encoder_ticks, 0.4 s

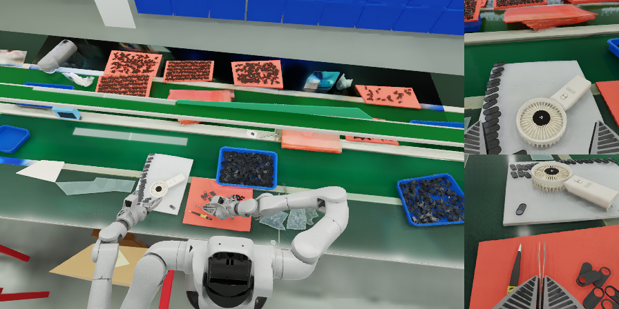R joints 2 -45 -117 -130 67 -21 -20, 316 146 39, 18 70 -69, 97 -24 1, 4. L joints 138 20 -54 -145 -41 37 -23, 322 420 135, 78 -12 -62, -16 -99 0, 119. Camera -132 5 1424, 49 2 -87, 8 -100 3
2075,1539,716,570,2809,1805,1824,4,3623,2280,1434,398,1576,2472,1784,119

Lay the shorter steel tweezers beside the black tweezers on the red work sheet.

2042,1544,733,585,2791,1804,1828,0,3623,2280,1434,398,1576,2472,1784,120
